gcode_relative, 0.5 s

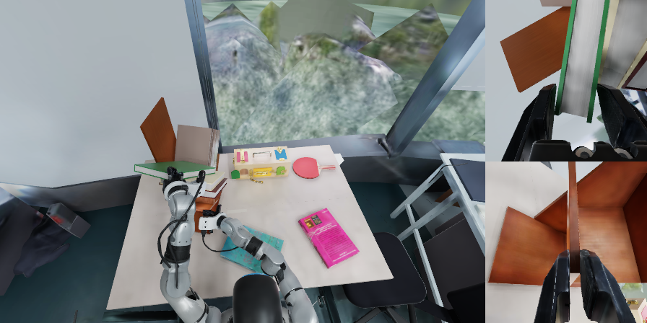R 408 191 186, 59 72 -36, 67 -19 71, 9. L 377 244 503, 85 43 -30, -45 30 -84, 36. Camera -43 20 1044, 65 0 -76, -4 -100 -3

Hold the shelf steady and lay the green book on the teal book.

T1 G91 G1 X0.0 Y0.0 Z0.0 A0.0 B0.0 C0.0 S0.0
T2 G91 G1 X-18.3 Y-42.3 Z17.5 A-1.8 B-1.3 C-2.5 S0.0
